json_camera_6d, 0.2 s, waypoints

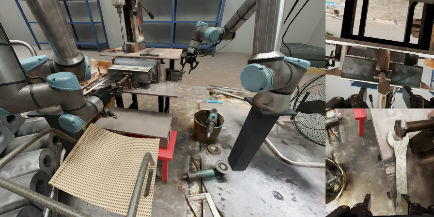R 180 -288 1001, -25 82 51, -88 -41 24, 54. L -250 -118 691, 20 -55 81, -97 0 24, 62. Camera 368, 0 -83 -56
{"right": {"position": [0.180, -0.288, 1.001], "rotation": [-0.406, 0.390, -0.826, -0.879, -0.413, 0.236], "gripper": 0.054}, "left": {"position": [-0.250, -0.118, 0.691], "rotation": [0.135, 0.836, 0.532, -0.971, 0.004, 0.240], "gripper": 0.062}}

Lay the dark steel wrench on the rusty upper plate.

{"right": {"position": [0.179, -0.288, 1.001], "rotation": [-0.401, 0.393, -0.828, -0.881, -0.413, 0.231], "gripper": 0.053}, "left": {"position": [-0.258, -0.095, 0.657], "rotation": [0.125, 0.835, 0.536, -0.972, -0.005, 0.234], "gripper": 0.087}}
